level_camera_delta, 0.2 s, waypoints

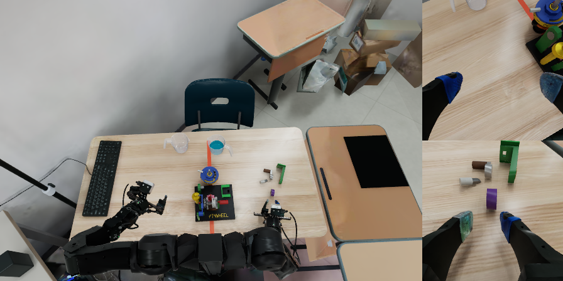R 272 1207 357, 14 29 95, 99 -1 -14, 32. L -251 1044 348, 31 67 67, 91 1 -43, 91. Camera 1242, -1 87 50, 100 2 0

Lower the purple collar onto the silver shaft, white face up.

R504502505501503500499 L496499495500497499501
